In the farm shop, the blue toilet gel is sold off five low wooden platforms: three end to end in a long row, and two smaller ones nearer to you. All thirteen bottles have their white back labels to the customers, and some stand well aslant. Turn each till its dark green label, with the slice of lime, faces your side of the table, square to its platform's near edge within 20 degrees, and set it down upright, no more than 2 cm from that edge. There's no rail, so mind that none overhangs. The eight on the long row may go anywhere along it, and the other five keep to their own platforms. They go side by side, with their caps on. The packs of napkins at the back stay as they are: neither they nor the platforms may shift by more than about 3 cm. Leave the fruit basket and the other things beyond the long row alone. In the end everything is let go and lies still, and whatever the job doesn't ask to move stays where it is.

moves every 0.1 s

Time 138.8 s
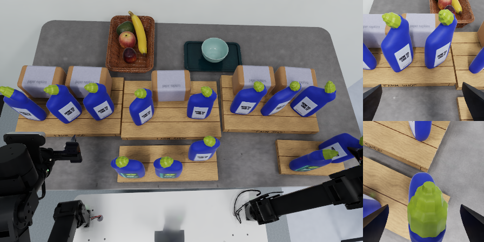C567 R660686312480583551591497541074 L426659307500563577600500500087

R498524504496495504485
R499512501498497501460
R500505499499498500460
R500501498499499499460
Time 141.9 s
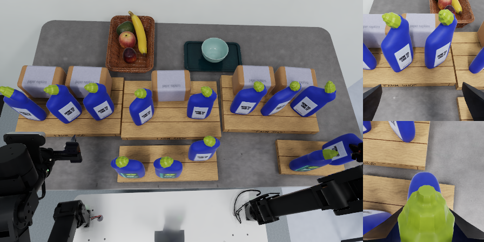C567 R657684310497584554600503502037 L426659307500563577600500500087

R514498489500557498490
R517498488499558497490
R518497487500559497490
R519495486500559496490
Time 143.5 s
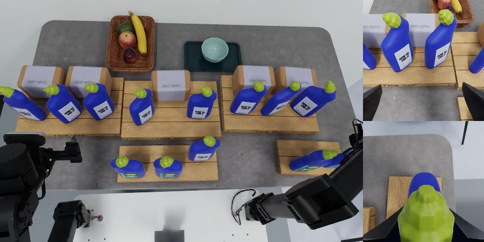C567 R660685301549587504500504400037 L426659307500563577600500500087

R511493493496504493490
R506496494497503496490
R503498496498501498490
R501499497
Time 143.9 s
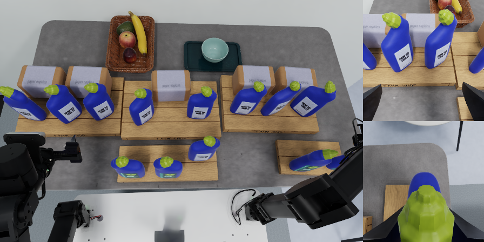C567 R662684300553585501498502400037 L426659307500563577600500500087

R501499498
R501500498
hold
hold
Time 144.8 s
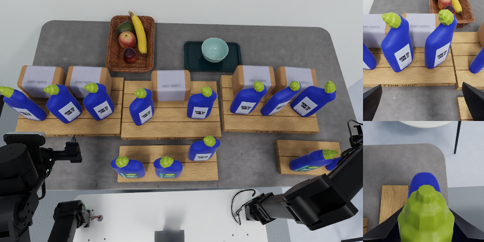C567 R661687299555584499498500400037 L426659307500563577600500500087

R500512502
R502510501
R501509501
R498510500499501502490
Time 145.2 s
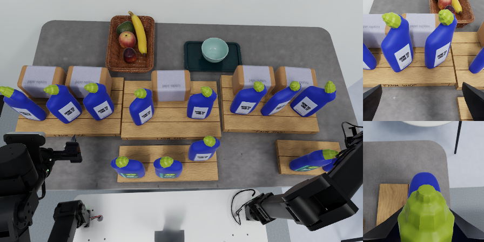C567 R661690300555583499499499400037 L426659307500563577600500500087

R495511499499500504490
R495510499499500504540
R495510499499500504540
R496507500499500504540
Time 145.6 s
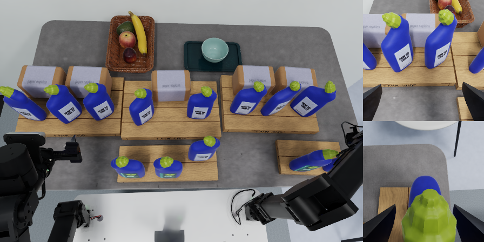C567 R662690300557582498498499400070 L426659307500563577600500500087

R495505500500500504526
R487500501501500507511
R479497502502499511500
R459491503503498520500
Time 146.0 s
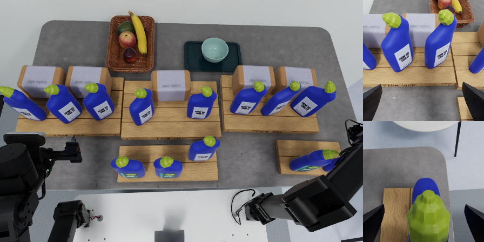C567 R660684300556583500497502400087 L426659307500563577600500500087

R443488504504497527500
R426490505505497530500
R417494505504497529500
R412499505504497525500
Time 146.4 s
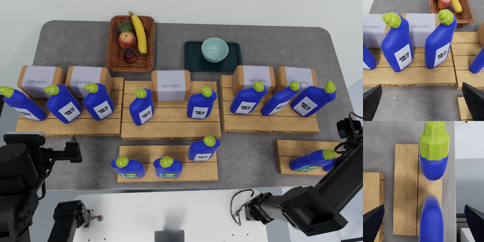C567 R638676303534594508501508400087 L426659307500563577600500500087

R412500505504498522500
R413502505503499520500
R414504505502500519500
R415505504501500517500
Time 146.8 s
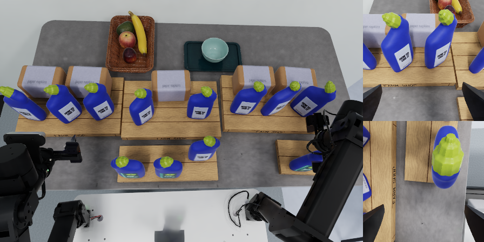C567 R609674306519597517505516401087 L426659307500563577600500500087

R416504503501501517500
R417503502499501516500
R419502501498502515500
R421500499496502514500
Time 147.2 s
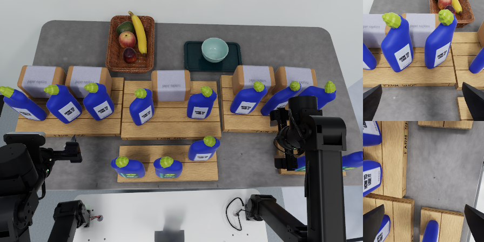C567 R579672310504597524507523403087 L426659307500563577600500500087

R423499497495502512500
R425499496493502511500
R427498496492503509500
R433498497492503507500
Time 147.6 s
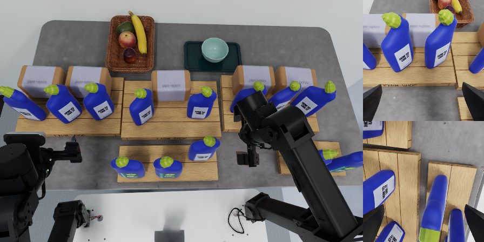C567 R550668312491597524506524403087 L426659307500563577600500500087

R439499496492502505500
R456502495492501503500
R470504493492501502500
R487506490492501499500
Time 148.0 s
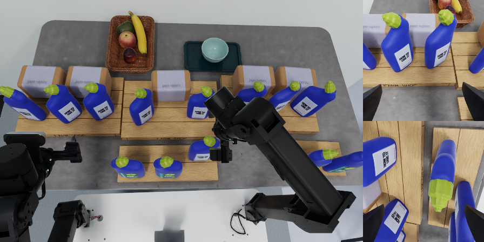C567 R533666314485596523504524403087 L426659307500563577600500500087

R497507489492500498500
R503508488492500498500
R504509488492500497500
R503509488492500497500
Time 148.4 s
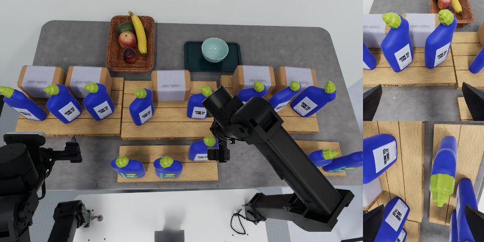C567 R532666314484596523503524403087 L426659307500563577600500500087

R503510488492500497500
R502507490494499498500
R501504494496499499500
R500502497
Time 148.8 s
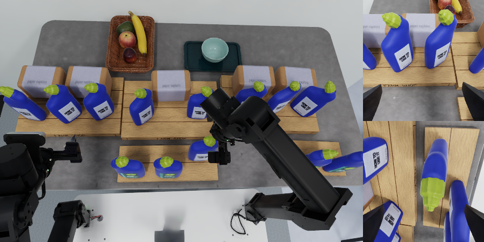C567 R532668312486597517504518402087 L426659307500563577600500500087

R500502498
hold
hold
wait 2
R500509500498500498500
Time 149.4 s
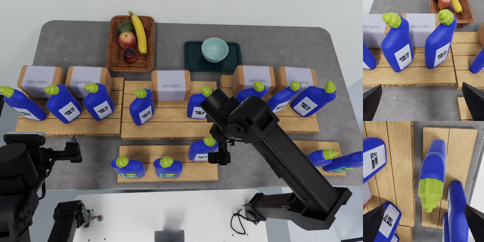C567 R533669311487598516504517402087 L426659307500563577600500500087

R500519500495501496500
R500534500491501492500
R500544500489500490500
R501540500490500491475
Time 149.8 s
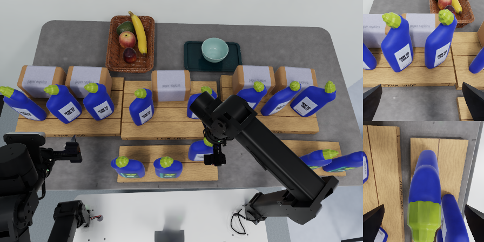C567 R533682310498600505505505400082 L426659307500563577600500500087

R501529501493500493475
R501514501496500497460
R501505501499500499460
R501501501500501500460
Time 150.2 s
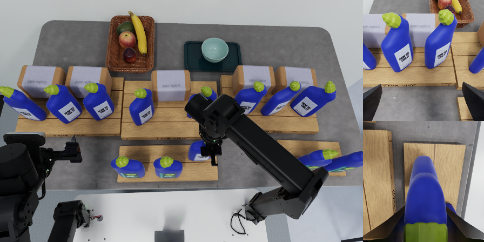C567 R533687310502600500505500400035 L426659307500563577600500500087

R500501501500501499466
R500500501500500499466
R501500501500500499466
R501494501
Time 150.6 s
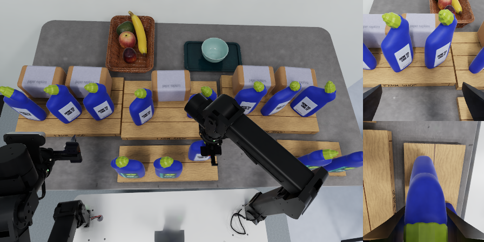C567 R533687311502600500505499400035 L426659307500563577600500500087

R501488500
R501486500
R501485500
R501491500
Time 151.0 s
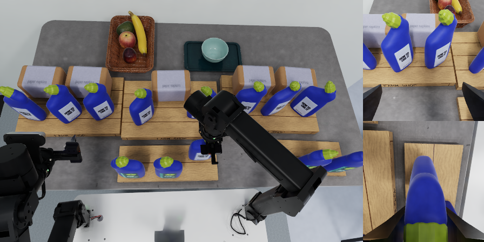C567 R533684311503600499505499400035 L426659307500563577600500500087

R501494500
R501496500
R501496500
R501496500
R501496500
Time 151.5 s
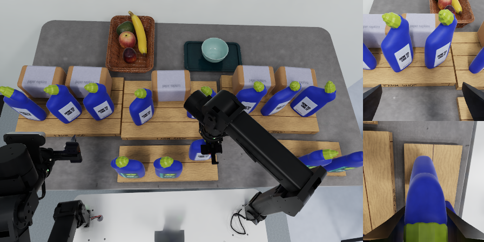C567 R533684311503600499506499400035 L426659307500563577600500500087

R501496500
R501497500
hold
hold
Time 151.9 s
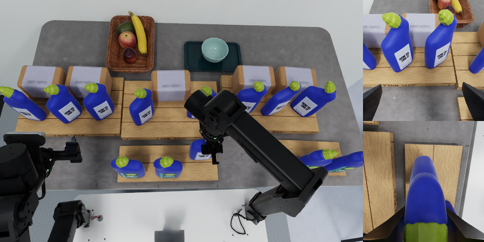C567 R533683311503600499505499400035 L426659307500563577600500500087

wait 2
R500498499500490501490
R500495497500480501490
R499495494500463501490
R499496491500452500490
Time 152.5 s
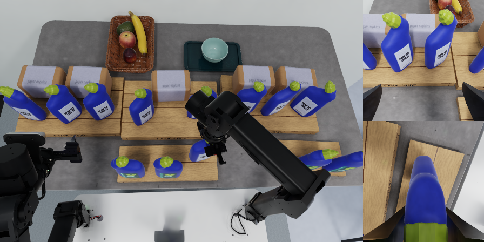C567 R533681309502600501534500406035 L426659307500563577600500500087

R499499490500445500490
R500501491501444500490
R501502492501443500490
R499502493501443500490
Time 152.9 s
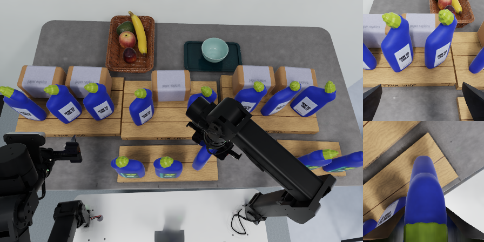C567 R534681305501600502586500449035 L426659307500563577600500500087

R498503493501443500490
R498503493502443500490
R498501494502443501490
R498500494502443501490
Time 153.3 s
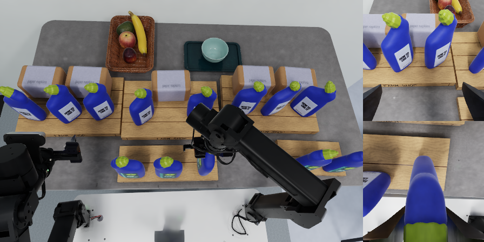C567 R534681302499600502599500516035 L426659307500563577600500500087

R497500494501443501490
R497500493501443500490
R497500492501443501490
R497501491501443501490
